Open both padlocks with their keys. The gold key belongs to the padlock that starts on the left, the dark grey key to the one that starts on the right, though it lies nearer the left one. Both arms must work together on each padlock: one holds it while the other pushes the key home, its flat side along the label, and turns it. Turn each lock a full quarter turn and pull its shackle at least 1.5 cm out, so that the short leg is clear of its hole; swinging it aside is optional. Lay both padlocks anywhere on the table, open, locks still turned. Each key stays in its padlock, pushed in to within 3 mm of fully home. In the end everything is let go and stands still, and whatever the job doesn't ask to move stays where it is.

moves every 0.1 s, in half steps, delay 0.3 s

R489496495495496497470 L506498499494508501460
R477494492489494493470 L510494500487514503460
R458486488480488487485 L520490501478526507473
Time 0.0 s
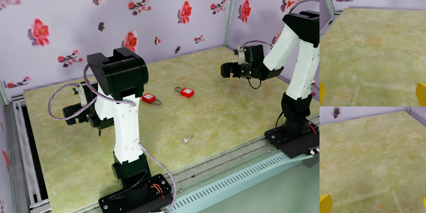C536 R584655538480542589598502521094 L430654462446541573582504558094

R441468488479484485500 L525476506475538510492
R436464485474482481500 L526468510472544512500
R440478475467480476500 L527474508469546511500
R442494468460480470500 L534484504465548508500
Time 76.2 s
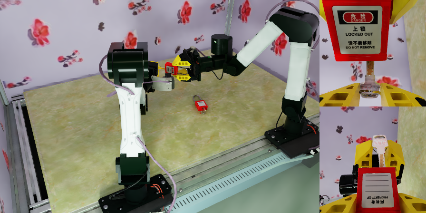C536 R513626483402507479506600508038 L498629493540496591504600503021

L516486494504508499490
L515492495502508500490
hold
L491502502
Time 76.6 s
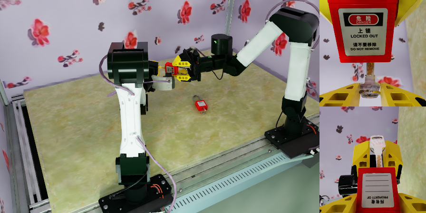C536 R513626483402507479506600508038 L501627492543494590504600505021

L491502502
L491502502
L493502502
L496502501
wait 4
L502502499
L509502496
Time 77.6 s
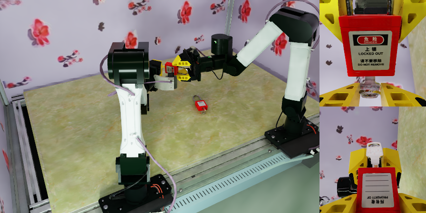C536 R513626483402507479506600508038 L502627491545494589504600505021

L516500492
L519502490
L517502490
L516502494
L516500494500500500525
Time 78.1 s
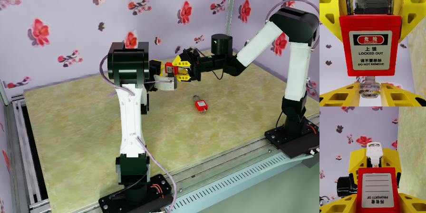C536 R513626483403507479506600508038 L502627491544494590504600505021

L515500495500500500525
L514502495500500500521
L507508498
L500510500
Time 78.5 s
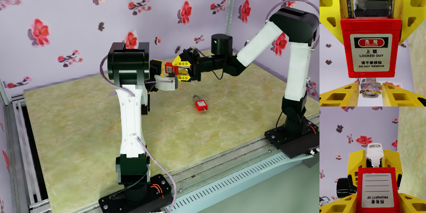C536 R513626484402507480506600508038 L503626490544493589504600505044

L498508501
L487508478
L476510455
R504506501512488501490 L472508452496504491500
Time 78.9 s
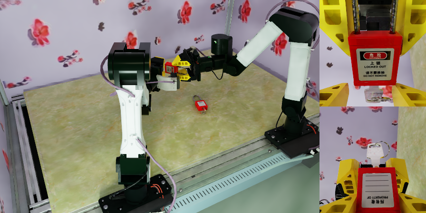C536 R513626484402507480506600508038 L504626490545494589504600505044

R507512504524478502490 L474494463496512483500
R509518506533470502490 L479494476494518474500
R512516501538464503490 L487500476487522470500
R514516493540460504490 L494506480483526467500
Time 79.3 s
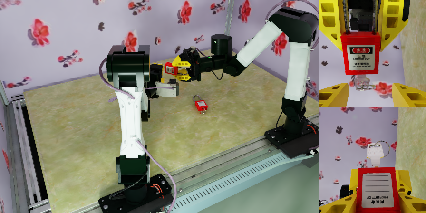C536 R513627485403508479506599512038 L502630483545497589506600500044

R515518489541458502490 L495516485479528466500
R515522489541456502490 L497522489477528468500
R517526490539456499490 L498530493473528467500
R519530488537456499490 L499524498473528469500
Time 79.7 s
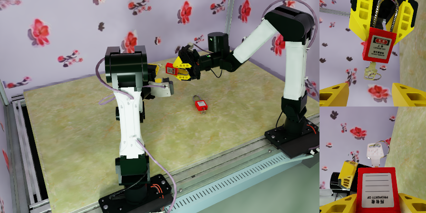C536 R514629488406512468502595532038 L500628480552494585520598495044

R522532485533456498490 L497520503473528469500
R525534483532456497490 L498518508473526469500
R527534482530456495490 L500522510470526470500
R532532479528456494490 L502524511468526472500
